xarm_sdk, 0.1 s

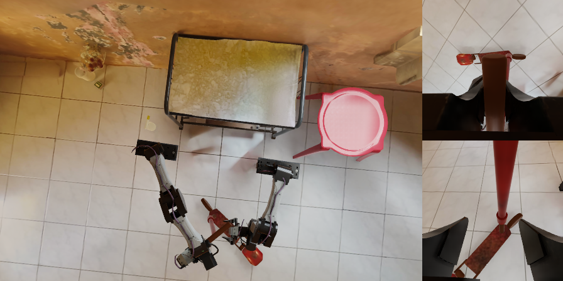R -402 -104 -261, -12 96 -24, 99 10 -11, 87. L -461 19 -32, -43 20 -88, 68 71 -17, 26. Camera -4 5 1546, 6 3 -100, 15 -99 -2
right.set_servo_cartesian([-401.7, -103.6, -261.0, -155.8, -74.6, 72.3])
right.set_gripper_position(850)
left.set_servo_cartesian([-461.2, 18.9, -31.5, -168.9, -26.6, 131.2])
left.set_gripper_position(257)

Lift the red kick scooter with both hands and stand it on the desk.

right.set_servo_cartesian([-401.7, -103.6, -260.9, -155.9, -74.6, 72.4])
left.set_servo_cartesian([-462.7, 14.9, -30.1, -168.4, -26.5, 131.7])
left.set_gripper_position(0)
